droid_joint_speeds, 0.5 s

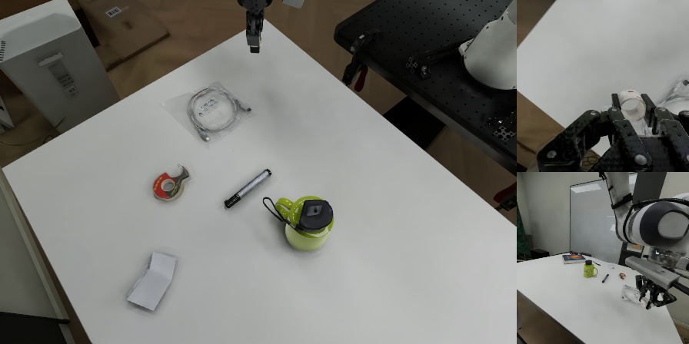R joints -25 26 -21 -123 16 148 -9, 394 -406 112, 0 0 -100, 73 69 0, 30. Camera 811 75 691, -30 -34 -89, -75 66 0

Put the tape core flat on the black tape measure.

[0.05, -0.03, -0.01, -0.03, -0.01, 0.01, 0.04, 1.00]
